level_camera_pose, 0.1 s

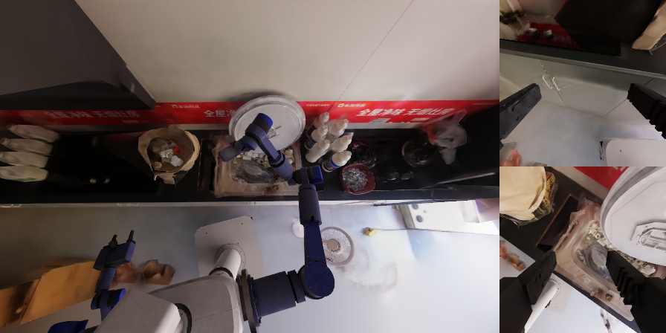R -76 685 292, -26 91 32, 82 4 57, 48. L -676 936 -99, -21 53 82, 97 0 25, 82. Base. Head -28 47. Camera 1050, 0 96 29, 100 0 0
R481671323474591532582504557048 L331734225479553582597500525082 B500500500 E500500

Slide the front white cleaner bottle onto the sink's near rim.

R495672323476591534587505549047
